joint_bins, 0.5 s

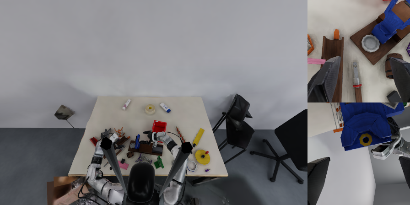R joints -112 -42 106 28 -72 -9 -44, 359 55 194, 11 90 -42, -95 21 22, 81. L joints -47 71 -21 22 -40 36 -61, 340 223 106, 44 -61 -66, -72 -68 15, 61. Camera -49 -47 1061, 65 3 -76, 6 -100 1

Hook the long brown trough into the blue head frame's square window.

143 106 112 108 175 123 152 250 72 107 77 188 198 120 104 189
